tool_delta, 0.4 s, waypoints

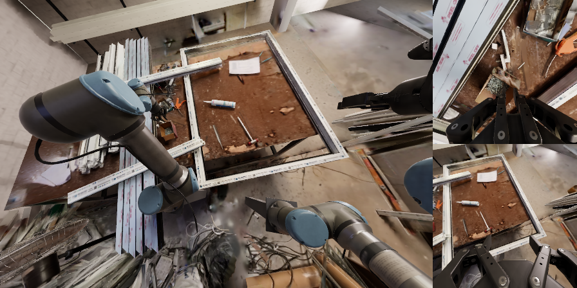R 401 337 240, 7 87 48, 99 -1 -12, 87. L -458 766 508, 6 99 -9, 60 3 80, 21. Camera 904, -7 93 36, 100 8 0

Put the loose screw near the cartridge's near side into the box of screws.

L545551512509488565499
